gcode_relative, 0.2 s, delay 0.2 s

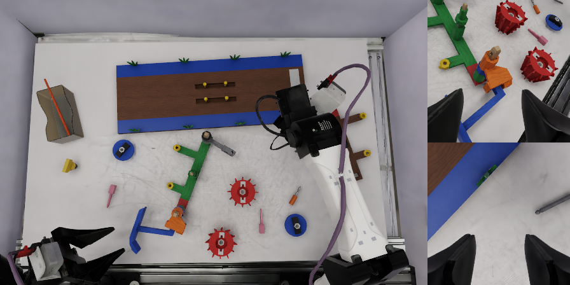R 446 -232 132, 35 -38 -85, -65 -76 7, 44. L 176 208 234, 54 -82 -20, -73 -57 37, 48. Camera 310 -6 841, 13 -1 -99, 0 -100 1

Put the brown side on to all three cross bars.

T1 G91 G1 X5.7 Y-47.1 Z-14.4 A0.0 B-1.6 C-8.3 S45.7
T2 G91 G1 X0.0 Y0.0 Z0.0 A0.0 B0.0 C0.0 S48.6
